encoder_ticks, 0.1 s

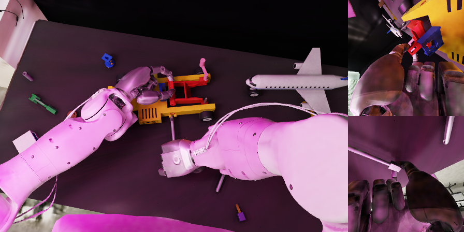R joints 111 6 -74 94 -108 -42 3, 306 7 36, 8 3 -100, 7 -100 -3, 17, tips -45 -83 196, -44 -109 196, -26 -78 97, -6 -81 91, 13 -87 80. L joints 38 -36 33 81 -83 -13 -9, 525 55 109, 19 -81 -56, 94 31 -13, 23, tips -48 83 192, -49 115 193, -28 80 95, -8 83 91, 11 89 80. Camera 220 2 802, 30 5 -95, 16 -99 0
3316,2112,1208,3114,824,1576,2082,17,-45,-83,196,-44,-109,196,-26,-78,97,-6,-81,91,13,-87,80,2481,1641,2422,2973,1105,1896,1944,23,-48,83,192,-49,115,193,-28,80,95,-8,83,91,11,89,80

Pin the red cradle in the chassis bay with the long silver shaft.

3316,2112,1208,3114,824,1576,2082,0,-45,-83,196,-44,-110,196,-26,-78,97,-6,-81,91,13,-87,80,2480,1644,2420,2965,1104,1893,1950,0,-49,82,192,-49,115,193,-28,80,95,-9,83,91,11,89,80
